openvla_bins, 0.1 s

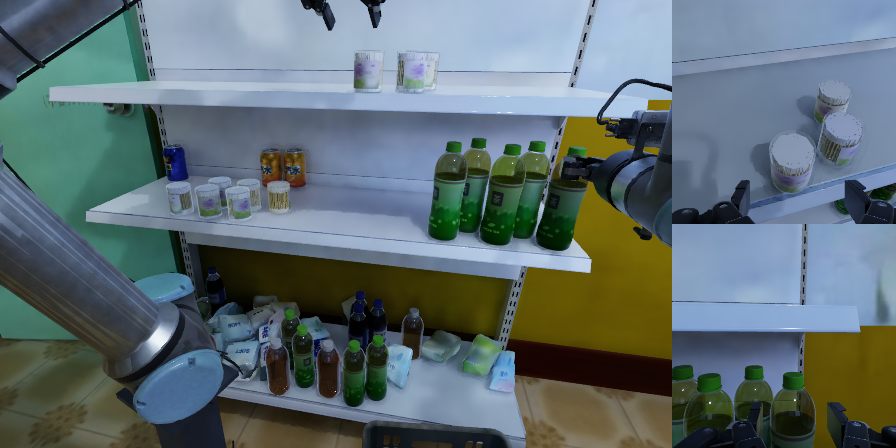R 426 -100 595, 29 -32 90, 96 11 -27, 56. L 30 -340 617, 34 38 86, 89 17 -42, 79. Camera 908, -1 -92 -40

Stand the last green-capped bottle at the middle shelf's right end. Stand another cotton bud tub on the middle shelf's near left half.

128 128 128 128 128 128 163 131 128 135 128 132 130 232
